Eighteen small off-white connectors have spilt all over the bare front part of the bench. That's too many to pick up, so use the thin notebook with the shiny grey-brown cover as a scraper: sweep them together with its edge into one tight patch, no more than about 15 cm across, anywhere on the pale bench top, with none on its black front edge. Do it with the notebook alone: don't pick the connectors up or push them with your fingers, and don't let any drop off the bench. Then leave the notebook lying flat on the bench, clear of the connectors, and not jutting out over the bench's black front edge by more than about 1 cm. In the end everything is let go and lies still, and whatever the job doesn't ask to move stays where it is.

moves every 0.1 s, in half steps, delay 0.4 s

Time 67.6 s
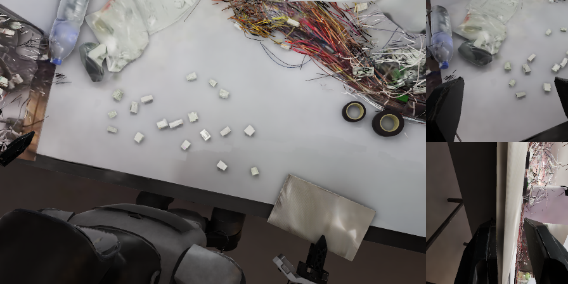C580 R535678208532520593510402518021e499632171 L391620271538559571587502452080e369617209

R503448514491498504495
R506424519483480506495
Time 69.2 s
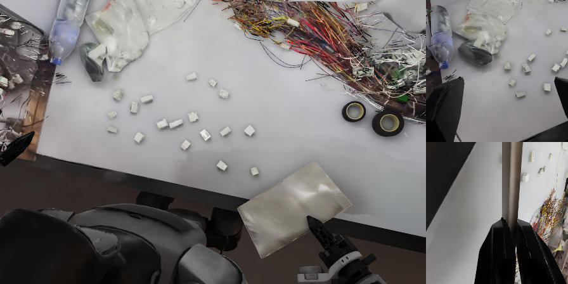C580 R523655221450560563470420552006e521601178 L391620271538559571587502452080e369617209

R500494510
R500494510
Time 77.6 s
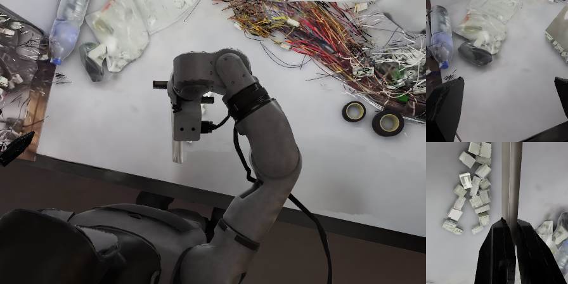C580 R459644278461592494408461499006e506604254 L391620271538559571587502452080e369617209

R505510470486588464495
R511516475482594467495
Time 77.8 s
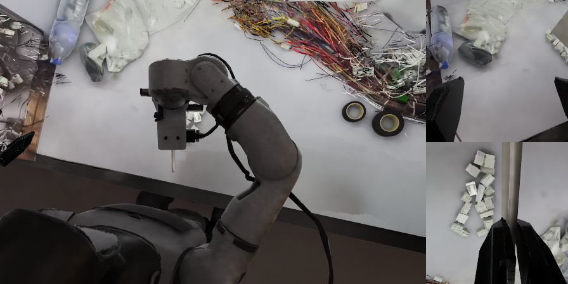C580 R458641274473596495404473505006e506599254 L391620271538559571587502452080e369617209

R515514484481594472495
R519512492480592476495
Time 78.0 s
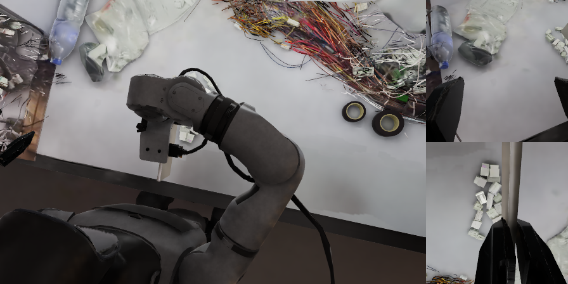C580 R456640270484599498404485523006e505594253 L391620271538559571587502452080e369617209

R518508498483576481495
R515504503487562487495e482486500
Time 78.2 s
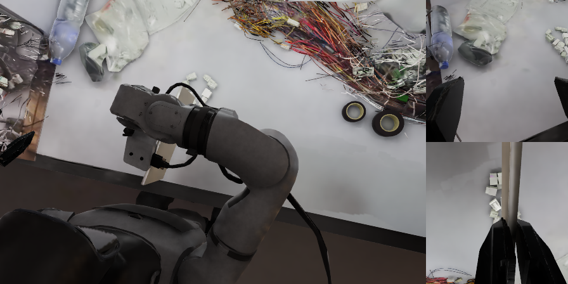C580 R455641266494600496412496547006e502589254 L391620271538559571587502452080e369617209

R510500508494536493495e491484496
R506500509500518498495
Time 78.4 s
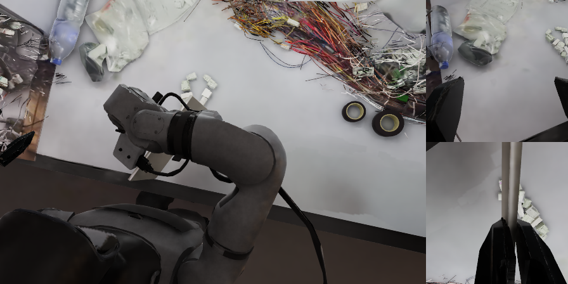C580 R456642264501600491427507568006e499587255 L391620271538559571587502452080e369617209

R502502510502508500495
R503498512502506501495
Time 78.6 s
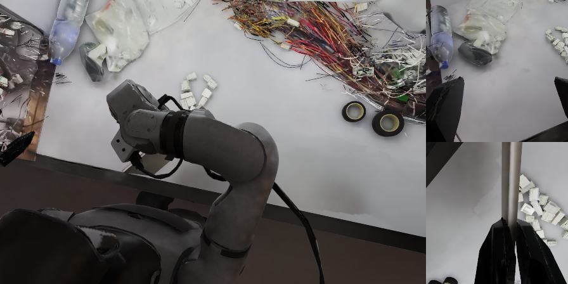C580 R457643263504599485443515581006e496587255 L391620271538559571587502452080e369617209

R503498512
R501498512
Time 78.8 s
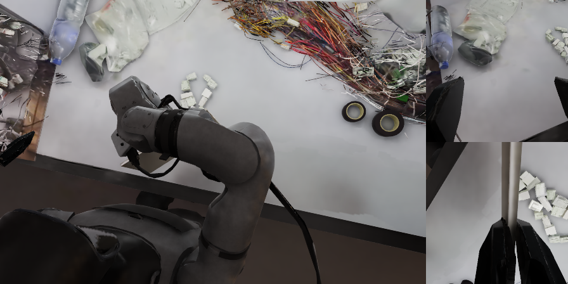C580 R457643263505598482452518586006e495586255 L391620271538559571587502452080e369617209

R500498510
R501500506
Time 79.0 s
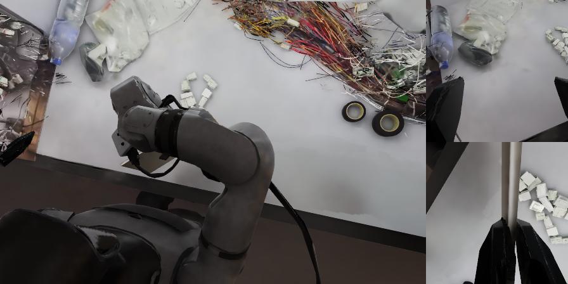C580 R457643263504598481452518586006e495585255 L391620271538559571587502452080e369617209

hold
hold
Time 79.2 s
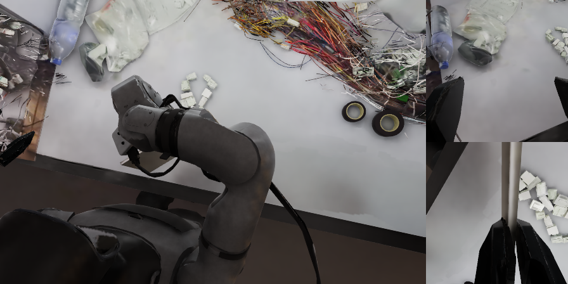C580 R458643264504598482453518587006e496585255 L391620271538559571587502452080e369617209

hold
hold
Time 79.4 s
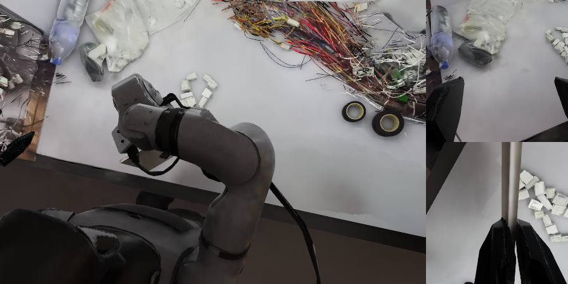C580 R457643264503598482454518587006e496585255 L391620271538559571587502452080e369617209

hold
R508498498495518497495
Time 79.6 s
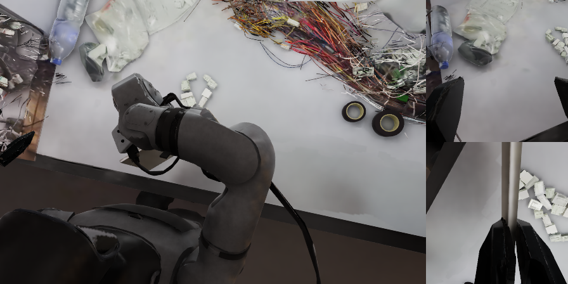C580 R457643264503598482454518587006e496586255 L391620271538559571587502452080e369617209

R514498497490534494495
R529502493480564492495
R539508493472584494495
R541532493470586497495
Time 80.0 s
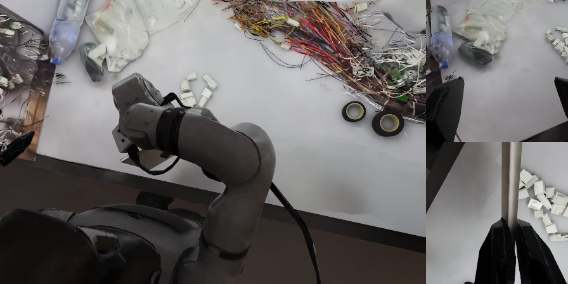C580 R458643265503598482455518587006e496586255 L391620271538559571587502452080e369617209

R536552496473576498495
R519560496483544498495
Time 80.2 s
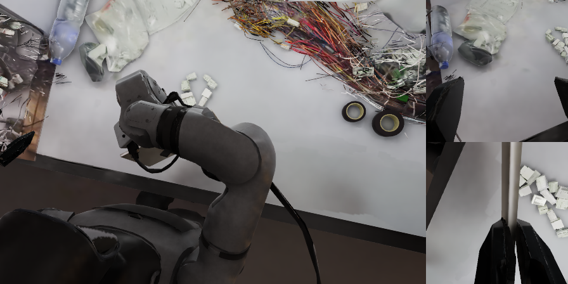C580 R459643265503598479466521592006e496586255 L391620271538559571587502452080e369617209

R508556500494520499495
R504532516504508499495
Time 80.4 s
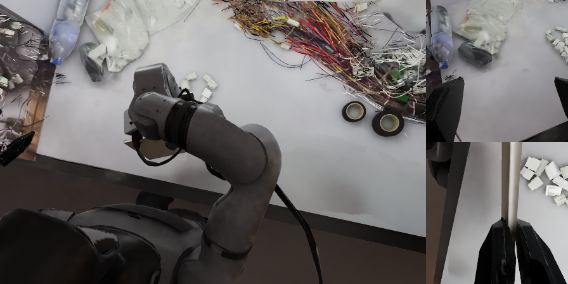C580 R463644265498596470491529595006e498588255 L391620271538559571587502452080e369617209

R505510532510506498495
R507498550516508496495
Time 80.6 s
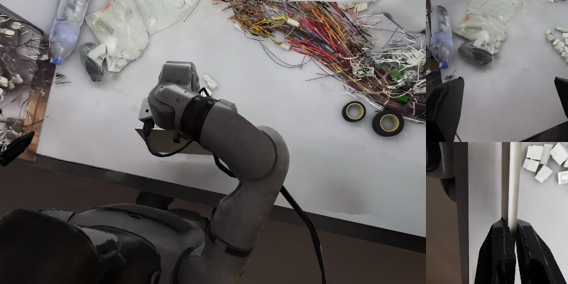C580 R466650265491593464512537592006e501592255 L391620271538559571587502452080e369617209

R512494561521508495495
R513494567523510495495
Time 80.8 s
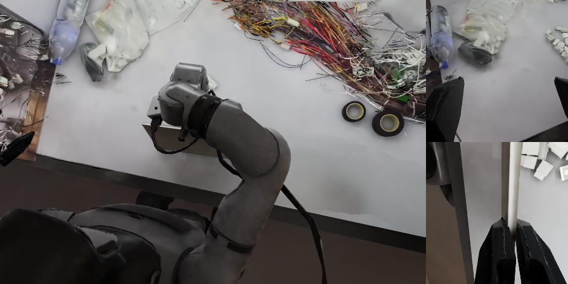C580 R467654265489592463517538591006e501596256 L391620271538559571587502452080e369617209

R514494569523510493495
R510494563521510493495
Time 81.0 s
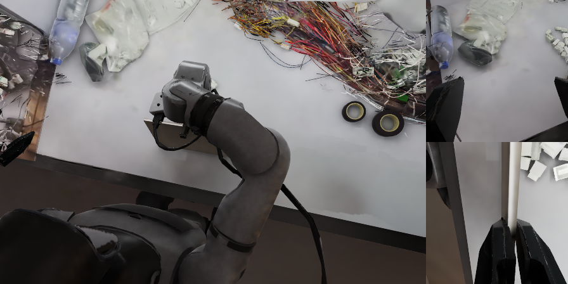C580 R467655268488593465519537591006e501596256 L391620271538559571587502452080e369617209

R512496559519508494495
R508478535513504495495
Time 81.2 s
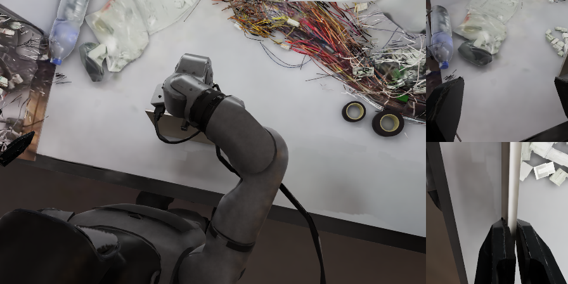C580 R468655273488595470522532592006e500596256 L391620271538559571587502452080e369617209

R503460514509502496495
R508448492512488497495
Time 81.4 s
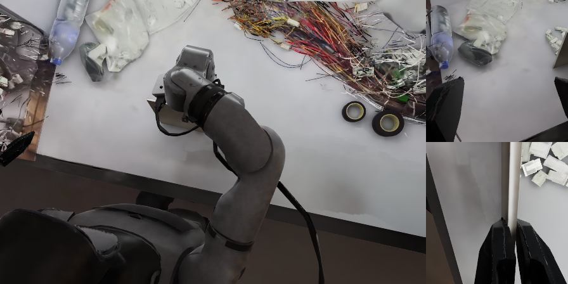C580 R469654278488596475526527593006e499596256 L391620271538559571587502452080e369617209

R514446480516474496495
R531462472530450497495
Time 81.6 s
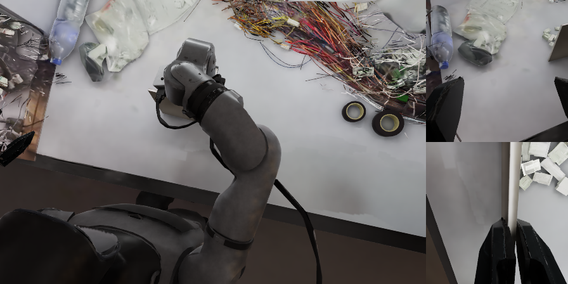C580 R470654282489597480529522593006e498596257 L391620271538559571587502452080e369617209

R542476470540432497495
R554490465551424500495
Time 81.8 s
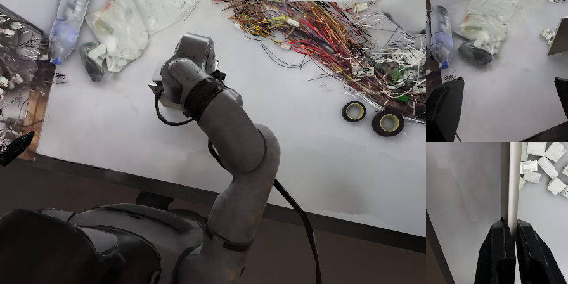C580 R471650284491598484529518594006e499593256 L391620271538559571587502452080e369617209

R550498460556420503495
R552508457556424510495
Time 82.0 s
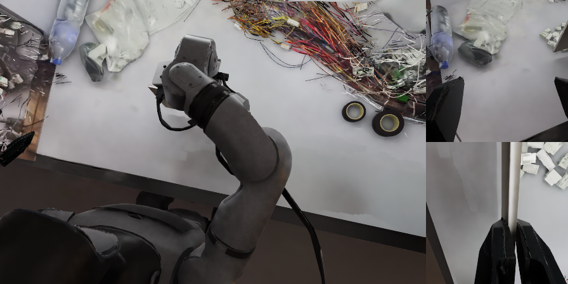C580 R474646282492599489522513597006e503590253 L391620271538559571587502452080e369617209

R546514461555426514495
R541518466549430517495
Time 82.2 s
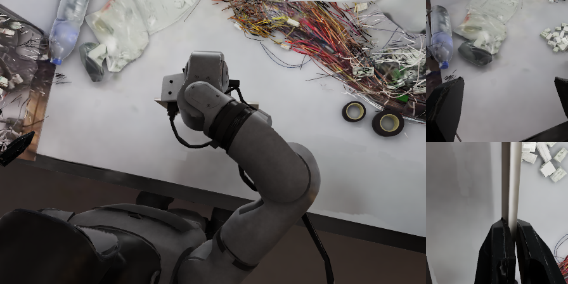C580 R480644280494600501505500600006e512587246 L391620271538559571587502452080e369617209

R536518469546434520495
R535522475543440525495
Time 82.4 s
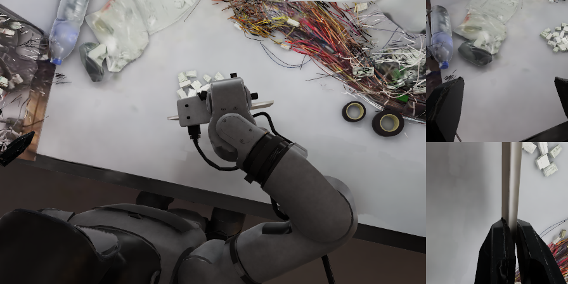C580 R487644276490598517486482597006e521587235 L391620271538559571587502452080e369617209

R542526478540446530495
R534524480531458528495
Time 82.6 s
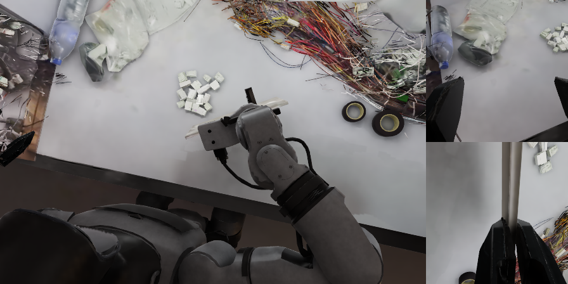C580 R494645273482594530470466589006e527589222 L391620271538559571587502452080e369617209

R529520483522468524495
R512508489512482516495
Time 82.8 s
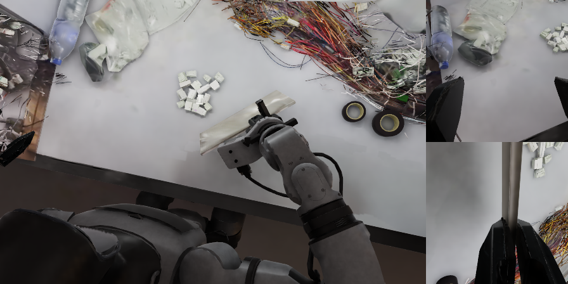C580 R498647270471587539457451576006e529590214 L391620271538559571587502452080e369617209

R503502495504492507495
R496496499
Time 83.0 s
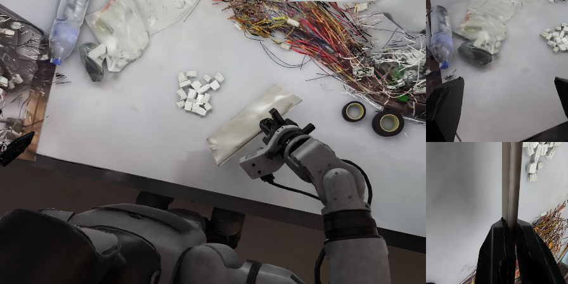C580 R503649269458579544451439563006e529591212 L391620271538559571587502452080e369617209

R496498499
R494498501
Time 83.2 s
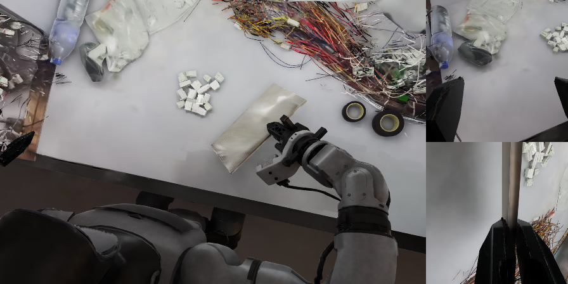C580 R506651268450574545449433554006e529592213 L391620271538559571587502452080e369617209

R494498501
R494498501
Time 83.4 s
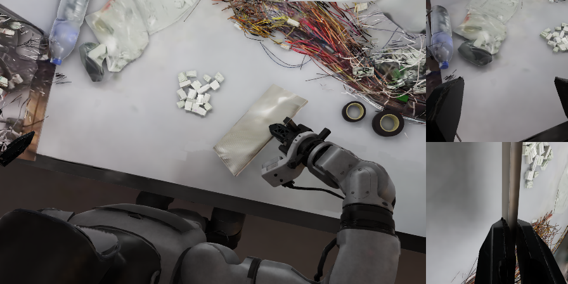C580 R506651267448573544449432553006e529592213 L391620271538559571587502452080e369617209

R494498501
R496498501
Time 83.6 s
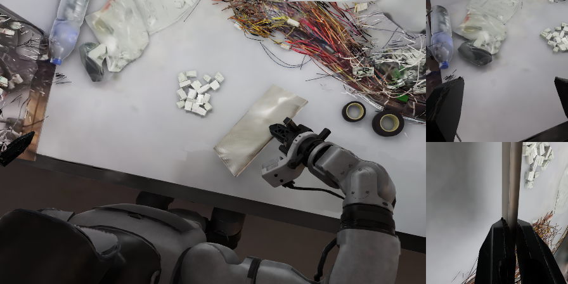C580 R506651267448573544449432552006e529592213 L391620271538559571587502452080e369617209

hold
hold
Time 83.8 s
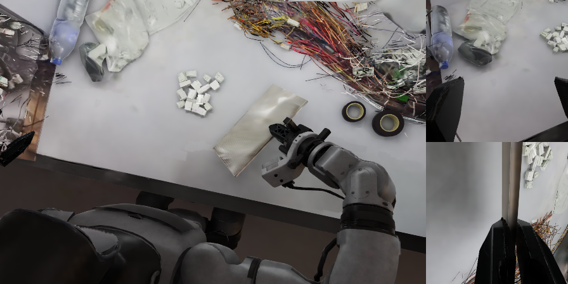C580 R506651267448573544449432552006e529592213 L391620271538559571587502452080e369617209

hold
R500520498500500502495
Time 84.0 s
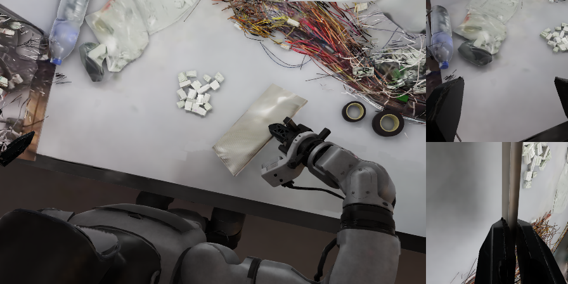C580 R506651267447573544450431552006e529592213 L391620271538559571587502452080e369617209

R501538498503500503495
R505554497
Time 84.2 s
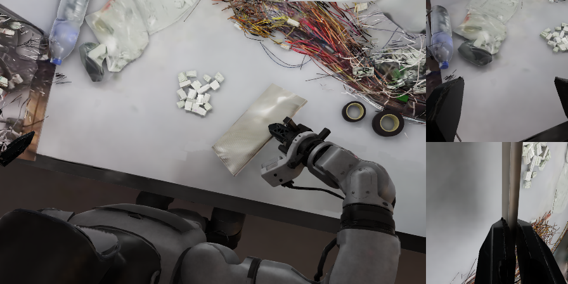C580 R506651267447572544450431552006e529592214 L391620271538559571587502452080e369617209

R510554500504502499495
R514538499504502499514
R516522496503500497507
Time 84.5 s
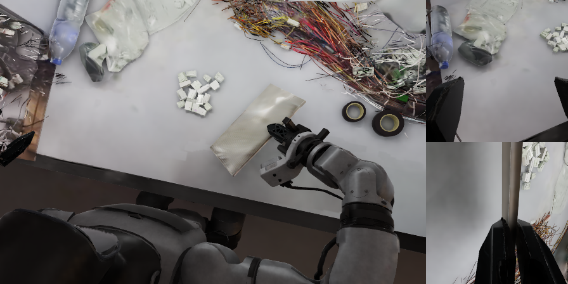C580 R505653267445571544451430552006e530593214 L391620271538559571587502452080e369617209

R521524491501500496514
R520532487501500496509
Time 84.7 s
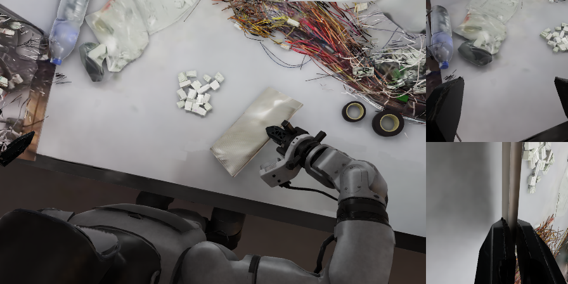C580 R505658266444570545452429552006e530595216 L391620271538559571587502452080e369617209

R525550482499500496514
R526560480501500496509
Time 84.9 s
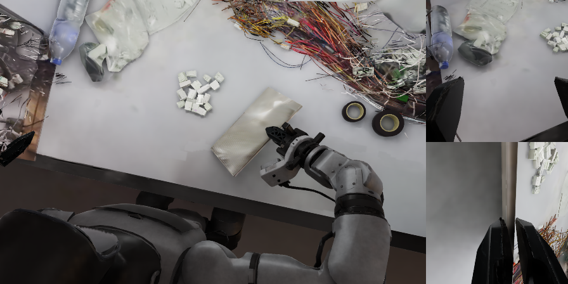C580 R505660266444569546453428551011e530596217 L391620271538559571587502452080e369617209

R533558476501500494507
R541548472501500494500
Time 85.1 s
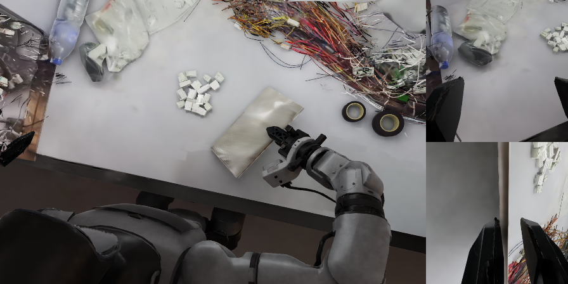C580 R506662266444569546453428551020e530597217 L391620271538559571587502452080e369617209

R547528464
R553514455
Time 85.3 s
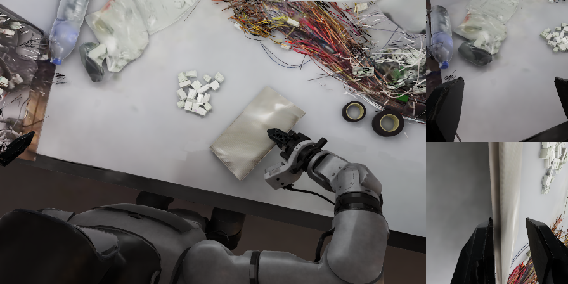C580 R507667264443568546454427551028e530599218 L391620271538559571587502452080e369617209

R557482446499498494510
R562458439497498495511
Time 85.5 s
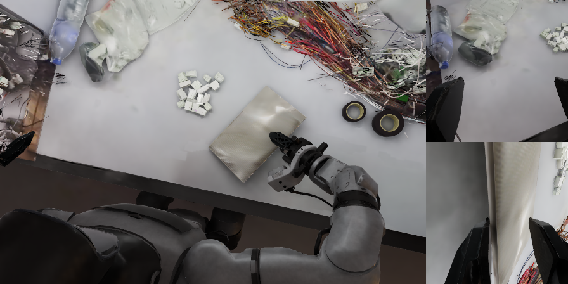C580 R509671262444568546454427551032e531601220 L391620271538559571587502452080e369617209

R559440437495498497518
R554432438493498497513
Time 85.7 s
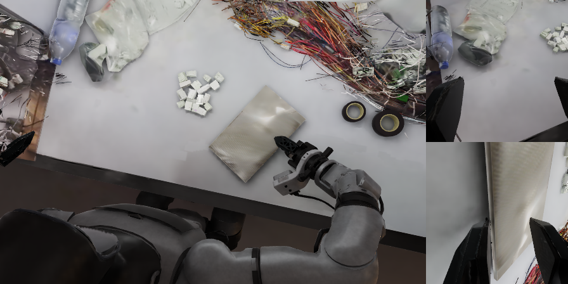C580 R512673260444568547454427550033e531602219 L391620271538559571587502452080e369617209

R547440444493498497514
R540452450493498497509
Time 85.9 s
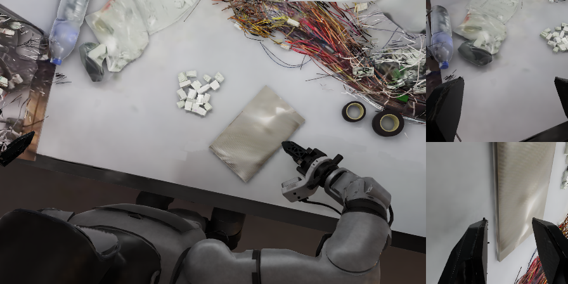C580 R517671256444568548454426549040e531601217 L391620271538559571587502452080e369617209

R525476467493500497505
R518492479495500495500
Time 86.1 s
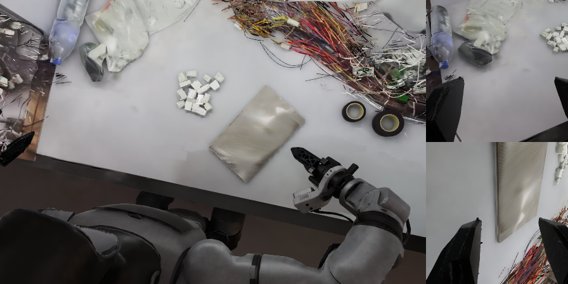C580 R522664252444567548454426549052e531597214 L391620271538559571587502452080e369617209

R509502488495500495500
R510504490497500495500
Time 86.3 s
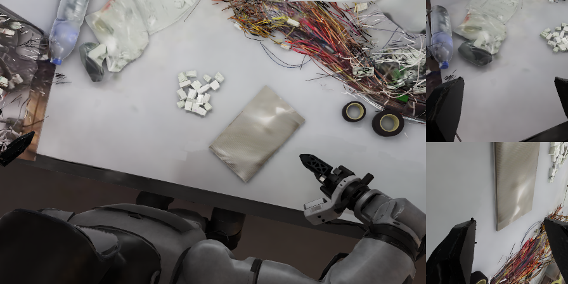C580 R525658248443567548454426549061e530595211 L391620271538559571587502452080e369617209

R510504490
R510504490
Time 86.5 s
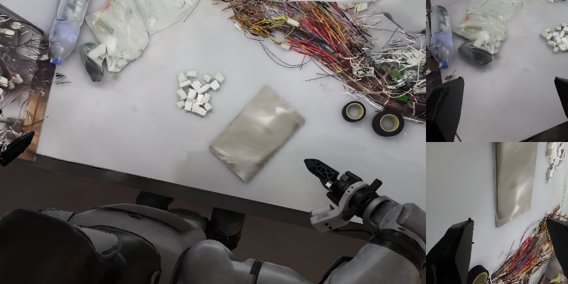C580 R527656246443568547453427549063e530594210 L391620271538559571587502452080e369617209

R506504492
R505504495
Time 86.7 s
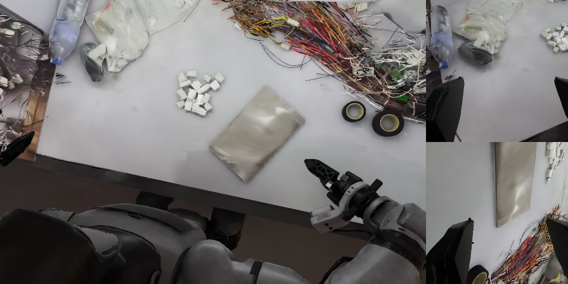C580 R527656246443568547453427549063e530594210 L391620271538559571587502452080e369617209

R505502497
hold
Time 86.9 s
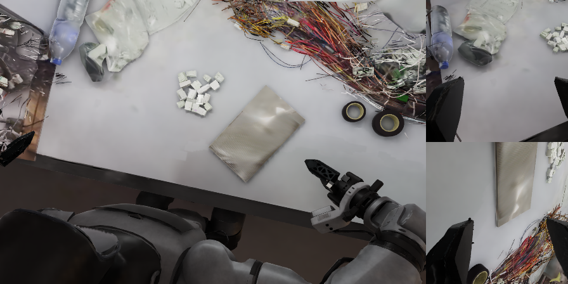C580 R527656246444568547453427550063e530593210 L391620271538559571587502452080e369617209

hold
hold
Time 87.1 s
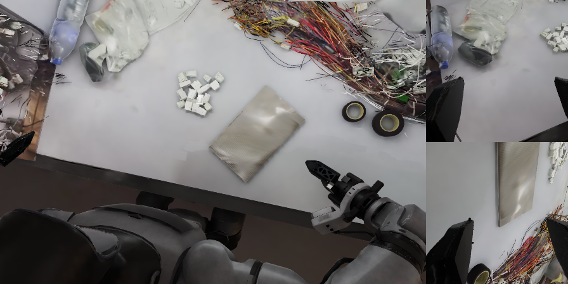C580 R528656245444569546452428550063e530593210 L391620271538559571587502452080e369617209

hold
hold
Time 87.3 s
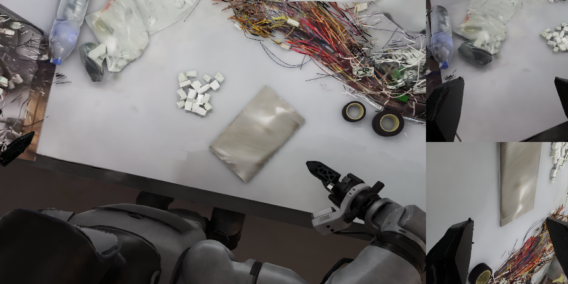C580 R528656245445570546452428551063e530593210 L391620271538559571587502452080e369617209

hold
hold
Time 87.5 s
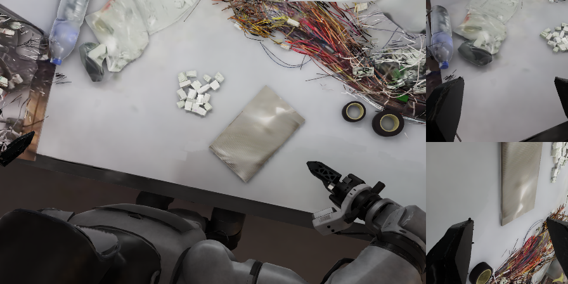C580 R528656245445570546452428551063e530593210 L391620271538559571587502452080e369617209

hold
hold
